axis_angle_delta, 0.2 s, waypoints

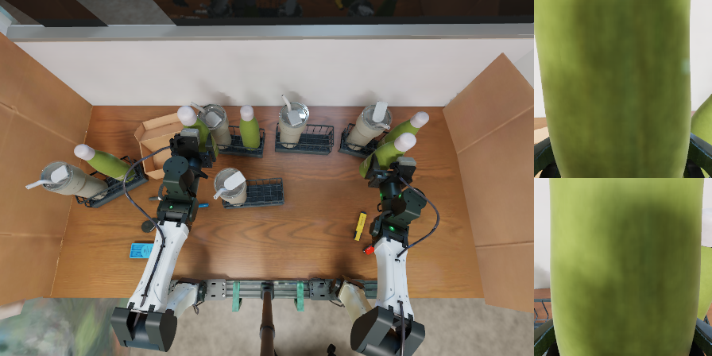R 409 -363 279, 98 -9 -17, -9 -100 0, 69. L 463 207 324, 97 -3 -25, -4 -100 -2, 69. Camera 149 2 981, 27 0 -96, 0 -100 0

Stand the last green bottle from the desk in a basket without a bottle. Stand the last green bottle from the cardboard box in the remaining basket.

right position: 3.9 4.2 3.0; rotation: 0.04 -0.59 0.81 6.1; gripper: 3.0
left position: -1.2 -4.6 2.9; rotation: -0.44 -0.72 0.53 3.9; gripper: 2.8
